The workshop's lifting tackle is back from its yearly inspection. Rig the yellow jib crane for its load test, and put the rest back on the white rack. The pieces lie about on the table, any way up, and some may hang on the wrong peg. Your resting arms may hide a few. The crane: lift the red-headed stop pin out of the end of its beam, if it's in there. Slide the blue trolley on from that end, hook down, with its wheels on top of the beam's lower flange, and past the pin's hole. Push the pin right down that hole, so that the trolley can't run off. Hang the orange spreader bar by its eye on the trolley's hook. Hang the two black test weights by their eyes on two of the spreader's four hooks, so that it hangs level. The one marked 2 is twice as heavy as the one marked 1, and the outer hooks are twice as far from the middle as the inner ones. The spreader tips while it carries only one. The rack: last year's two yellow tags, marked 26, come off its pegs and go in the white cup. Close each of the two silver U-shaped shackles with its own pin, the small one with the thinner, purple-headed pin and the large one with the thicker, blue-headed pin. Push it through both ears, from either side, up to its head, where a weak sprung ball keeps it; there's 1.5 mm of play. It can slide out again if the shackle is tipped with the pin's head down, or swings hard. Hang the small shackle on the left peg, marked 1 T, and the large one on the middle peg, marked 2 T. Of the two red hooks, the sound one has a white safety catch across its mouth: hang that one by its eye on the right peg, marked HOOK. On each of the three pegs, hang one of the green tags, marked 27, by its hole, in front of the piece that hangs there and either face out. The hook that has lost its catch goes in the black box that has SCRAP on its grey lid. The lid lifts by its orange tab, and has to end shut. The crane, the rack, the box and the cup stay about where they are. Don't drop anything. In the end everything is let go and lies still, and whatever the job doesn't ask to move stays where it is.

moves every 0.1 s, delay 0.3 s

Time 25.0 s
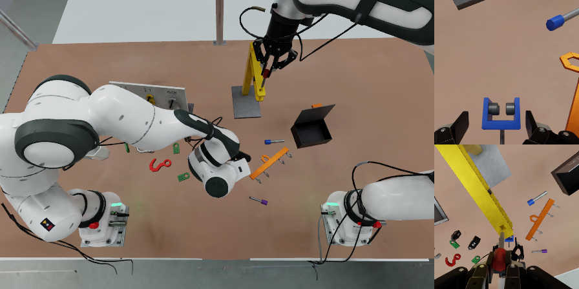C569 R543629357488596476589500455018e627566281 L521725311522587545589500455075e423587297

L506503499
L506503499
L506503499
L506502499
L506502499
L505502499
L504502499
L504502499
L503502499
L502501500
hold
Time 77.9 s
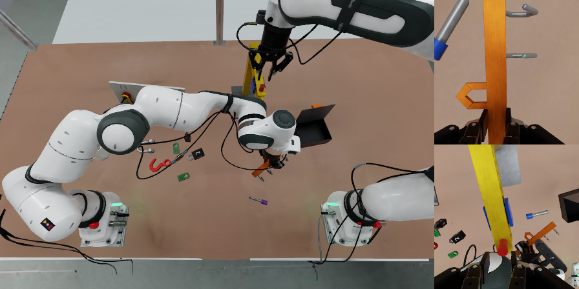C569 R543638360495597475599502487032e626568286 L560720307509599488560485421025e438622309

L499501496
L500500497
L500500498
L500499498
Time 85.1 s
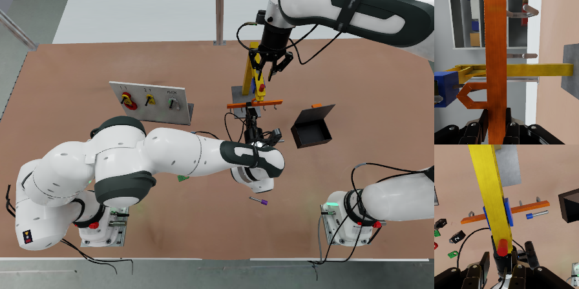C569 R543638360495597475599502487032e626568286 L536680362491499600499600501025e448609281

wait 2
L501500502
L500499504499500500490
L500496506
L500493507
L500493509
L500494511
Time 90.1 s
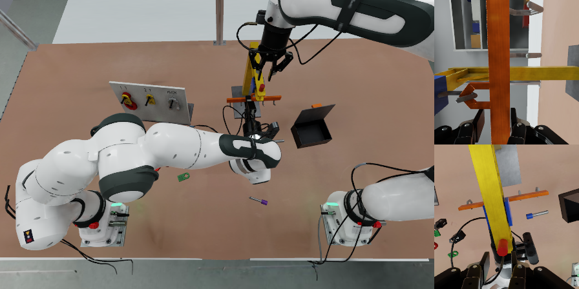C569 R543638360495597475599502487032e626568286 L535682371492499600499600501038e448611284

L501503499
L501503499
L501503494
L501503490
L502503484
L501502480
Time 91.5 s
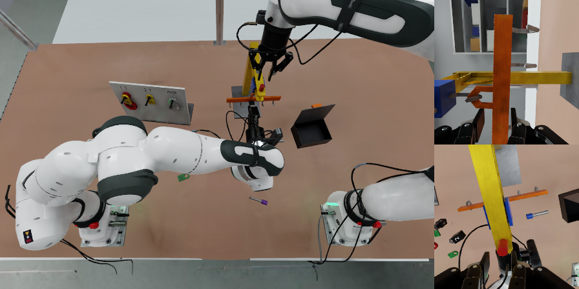C569 R543638360495597475599502487032e626568286 L539682364494500600500600500038e448610282

L489503487500497501500
L489503490499496501500
L488503492499496501500
L488503493499496501500
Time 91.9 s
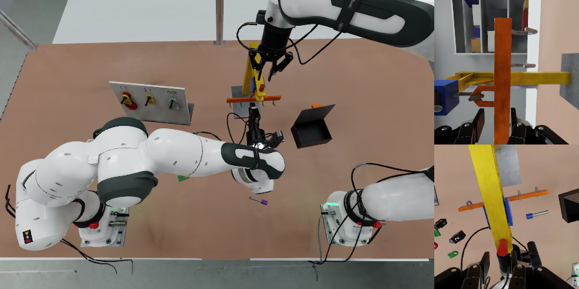C569 R543638360495597475599502487032e626568286 L539682361495499600500600501038e448610281

L488503493499496501500
L488503493499496501500
L488503493499496501500
L490503493499497501500
L493502495
L496500497
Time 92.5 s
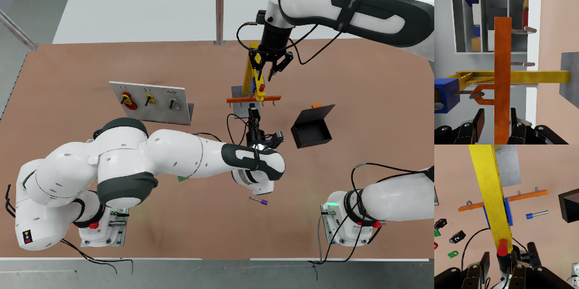C569 R543638360495597475599502487032e626568286 L538682361493499600499600501038e448610280

L497499499
L497499500
L498499500
L498498500
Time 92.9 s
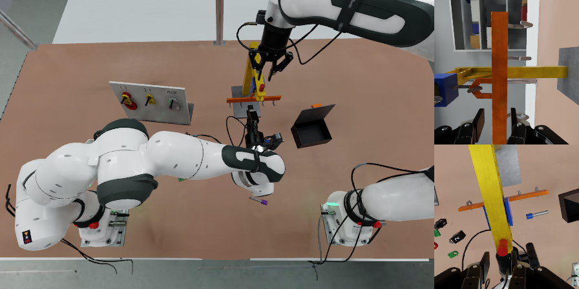C569 R543638360495597475599502487032e626568286 L537683359492500600499600500038e449610280

L499498500
L499498500
L499498500
L499498500
L499498500
L499498500
L492496495498498499500
L485495489496496499500
L474489486493494498500
L465484484490493497500
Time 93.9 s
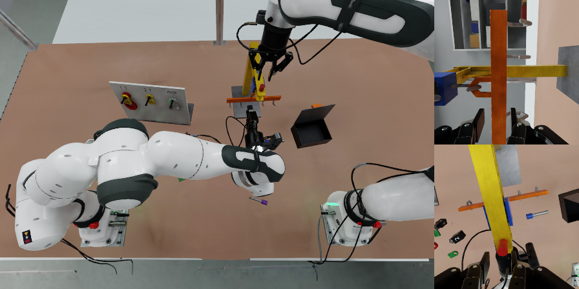C569 R543638360495597475599502487032e626568286 L536683359491500600499600500038e448609279

L459480486488493497500
L455478495488494497500
L453477503489494496500
L453479509489495496500
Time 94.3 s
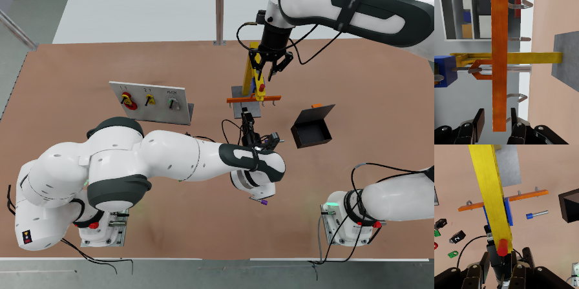C569 R543638360495597475599502487032e626568286 L528681355482509598501600491038e445603279

L455482514489496496500
L457483516489497496500
L459483517490497496500
L461483519490497497500
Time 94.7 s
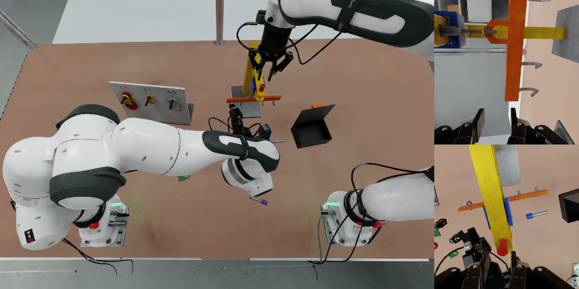C569 R543638360495597475599502487032e626568286 L513673356474518595505598482038e435591280

L462482520491497497500
L464482522491498498500
L465482523491498498500
L466482525491498498500
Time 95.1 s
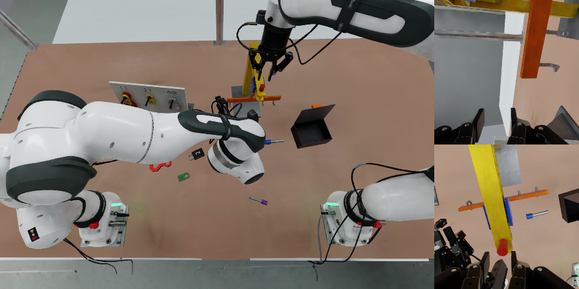C569 R543638360495597475599502487032e626568286 L502669361470526592509597476038e426583281

L467481526492498498500
L468481528492498498500
L468481529492498497500
L469482529492499497500
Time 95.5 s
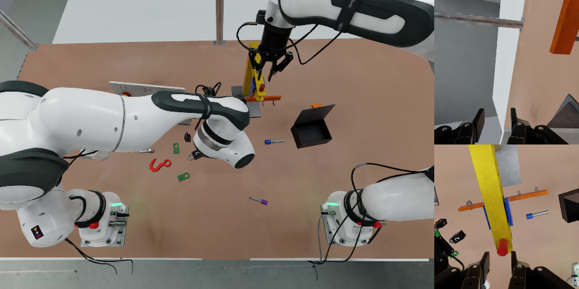C569 R543638360495597475599502487032e626568286 L488663369465534587514594469038e416576281

L470482531493499497500
L470482531493499498500
L471482531493498498500
L472482532493498498500
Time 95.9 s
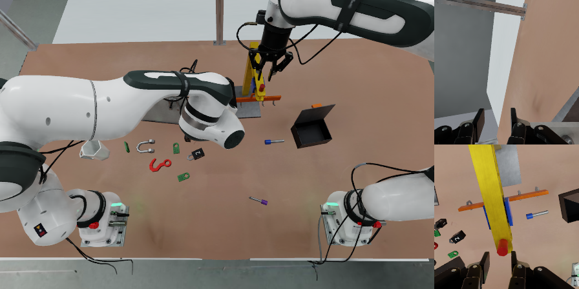C569 R543638360495597475599502487032e626568286 L479659377462540583518592464038e409572280

L473482534494498497500
L474483535494499497500
L474483537494499497500
L475483538494498497500
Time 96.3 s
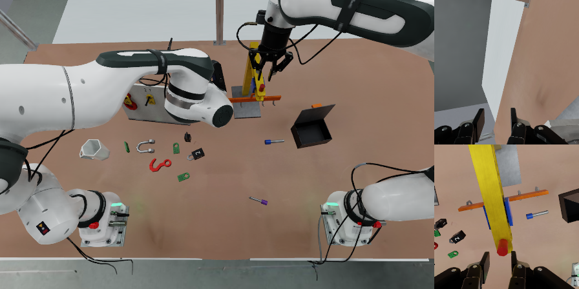C569 R543638360495597475599502487032e626568286 L468654386459545579522589460038e403569280

L476482539494498497500
L479482541494498497500
L481482543494498497500
L481483545495498497500
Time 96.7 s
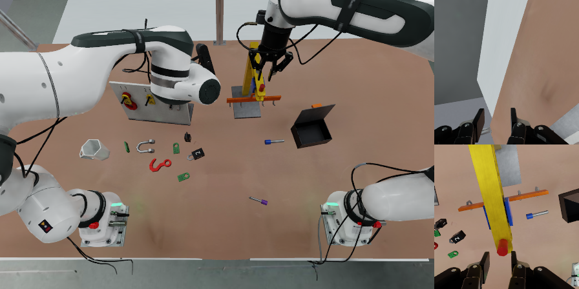C569 R543638360495597475599502487032e626568286 L456650396456551574527586456038e398568280

L482485547495497497500
L483487549495497496500
L485489551494497496500
L487494555494496496500
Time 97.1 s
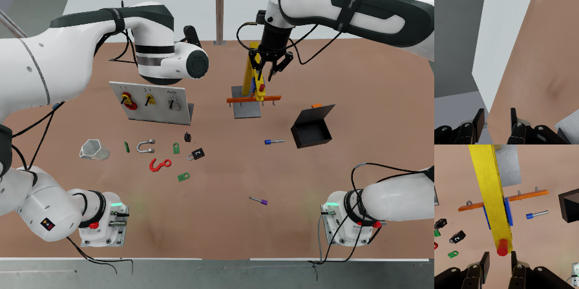C569 R543638360495597475599502487032e626568286 L446646406453556568532583454038e396568282

L489497558494496497500
L492500558494496497500
L499501549496498498500
L502504545496498498500
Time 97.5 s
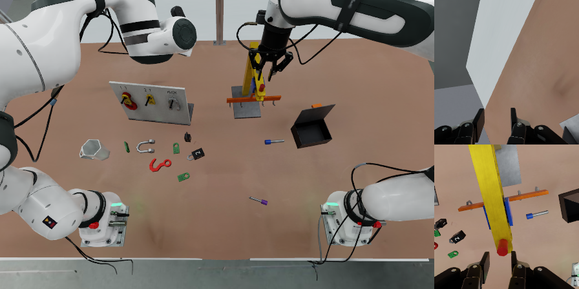C569 R543638360495597475599502487032e626568286 L439643415452561563538579452038e396569285

L505505540497498498500
L505504537497498498500
L503503535497498499500
L503501529497499500500
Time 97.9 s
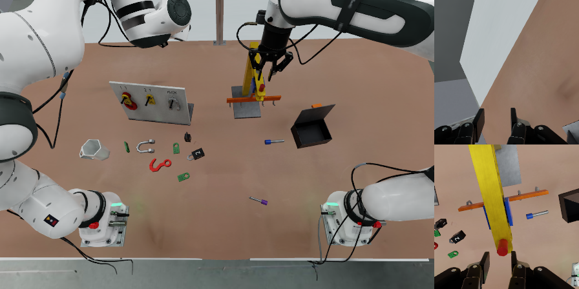C569 R543638360495597475599502487032e626568286 L435644426451566557544575450038e398573293

L504502526497499500500
L505502524498499500500
L505503523498499500500
L504504524498499500500
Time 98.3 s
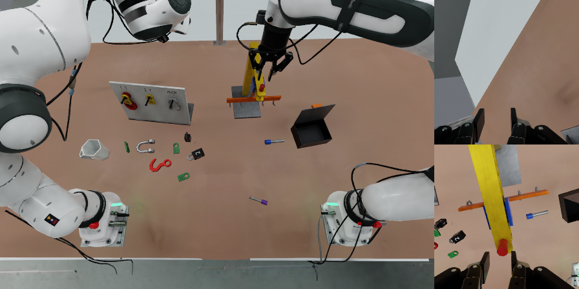C569 R543638360495597475599502487032e626568286 L434645431451569554547573450038e400575298

L504503522
L504503521498499501500
L504503520
L504502518
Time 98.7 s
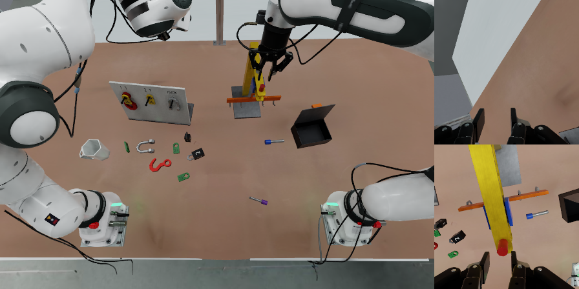C569 R543638360495597475599502487032e626568286 L435646433451570552549572450038e402577300

L504502517
L504501515
L503500514
L503499514
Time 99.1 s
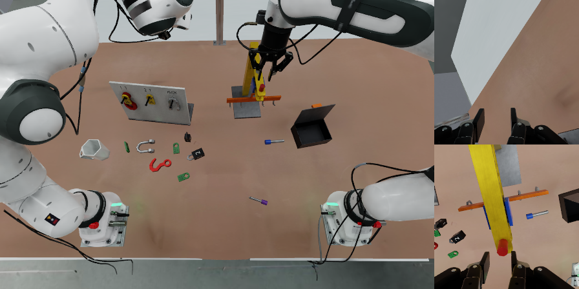C569 R543638360495597475599502487032e626568286 L435647434450570551550571450038e402579302

L503499513
L503499513
L503500513
L503500513
L503500513
L503499513
L503498511
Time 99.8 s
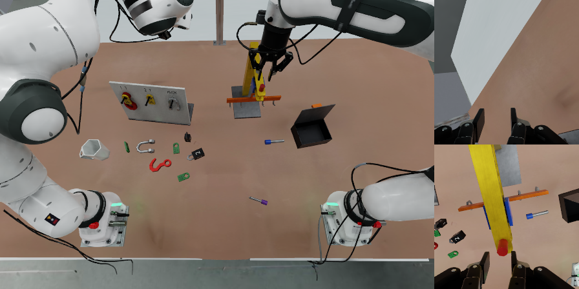C569 R543638360495597475599502487032e626568286 L435647435450570550550571450038e403579303

L502496508
L502495504
L501494502
L501494501
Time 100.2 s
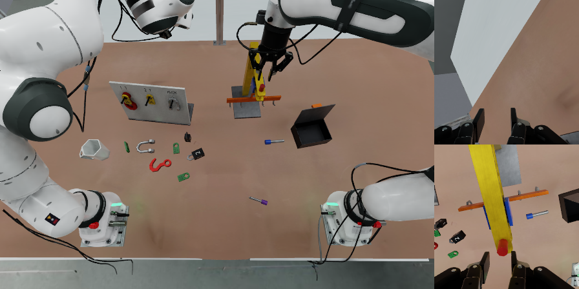C569 R543638360495597475599502487032e626568286 L435648437449570550548571449038e404581305

L501495501
L501495501
L501495501
L501496501
L501497500
hold
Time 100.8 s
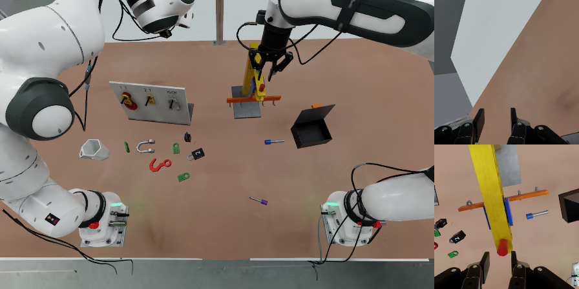C569 R543638360495597475599502487032e626568286 L436648438449570550548571449038e404582305

hold
hold
hold
R489499494501496501533
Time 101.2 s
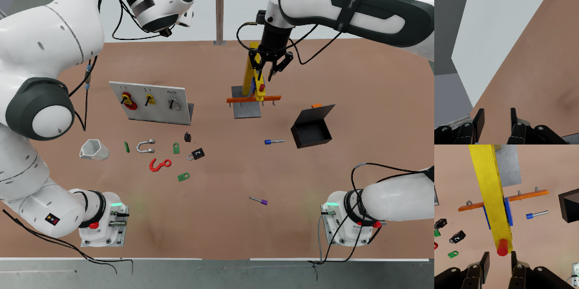C569 R543638360495597475599502487032e626568286 L436647438450570550548571449038e404582305

R478498487501493502533
R465500482502486503532
R455504479502481502519
R460505484501483501507
R459512488501481501500
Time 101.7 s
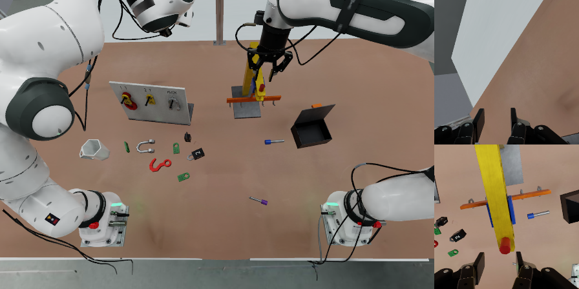C569 R540637357495597476600504492058e625568286 L436647438450570550548571449038e404582305

R457516493501480501500
R462516498500482501500
R459520496500481501500
R457522495500480501500
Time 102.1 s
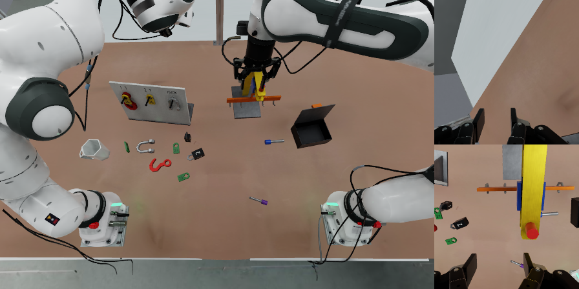C569 R530639349498597477599505511065e623569287 L436647438450570550548571449038e404582305

R462520496500482501500
R460523494500481501500
R460526493500480501500
R464524495500482501500
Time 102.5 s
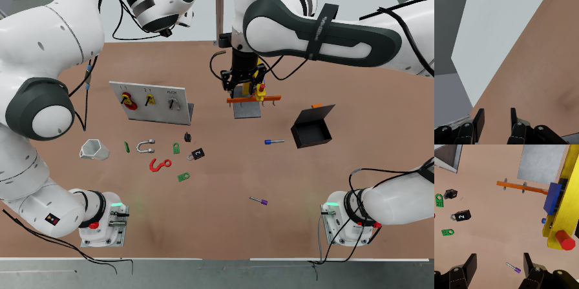C569 R521645346502597478596505529065e619572292 L436647438450570550548571449038e404582305

R463528493500481501500
R462531493501480501500
R466528495501483501500
R465531493500482501500
